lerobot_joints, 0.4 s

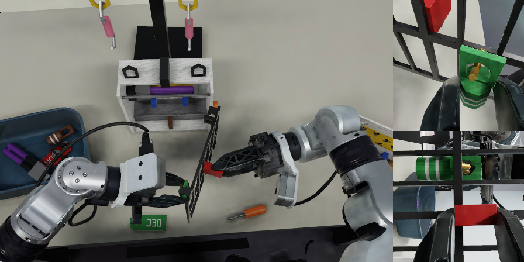R joints -60 -47 42 34 -92 -88 -69, 237 -41 176, -23 97 -1, 0 1 100, 24. L joints -36 55 -19 -32 -42 44 -56, 209 16 154, -4 -87 -50, -100 5 0, 21. Camera 64 3 709, 41 -2 -91, -6 -100 0
{"right_j1.pos": -60.5, "right_j2.pos": -46.7, "right_j3.pos": 42.0, "right_j4.pos": 33.9, "right_j5.pos": -91.7, "right_j6.pos": -87.5, "right_j7.pos": -69.2, "right_grip.pos": 30, "left_j1.pos": -36.3, "left_j2.pos": 54.5, "left_j3.pos": -18.8, "left_j4.pos": -31.8, "left_j5.pos": -42.2, "left_j6.pos": 44.2, "left_j7.pos": -56.2, "left_grip.pos": 26}

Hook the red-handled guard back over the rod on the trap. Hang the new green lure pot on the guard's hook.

{"right_j1.pos": -60.5, "right_j2.pos": -46.7, "right_j3.pos": 42.0, "right_j4.pos": 33.9, "right_j5.pos": -91.7, "right_j6.pos": -87.5, "right_j7.pos": -69.2, "right_grip.pos": 0, "left_j1.pos": -35.8, "left_j2.pos": 54.3, "left_j3.pos": -19.6, "left_j4.pos": -32.0, "left_j5.pos": -41.2, "left_j6.pos": 43.8, "left_j7.pos": -55.6, "left_grip.pos": 0}
